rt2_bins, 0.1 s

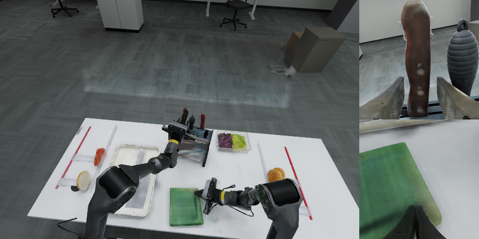R 241 -70 36, 26 78 -56, 95 -30 1, 0. L 499 20 256, 97 -25 1, -24 -96 -10, 35. Camera -57 24 897, 66 2 -75, 6 -100 3

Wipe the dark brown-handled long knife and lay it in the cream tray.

0 128 128 128 128 128 127 255 128 128 128 128 128 128 180
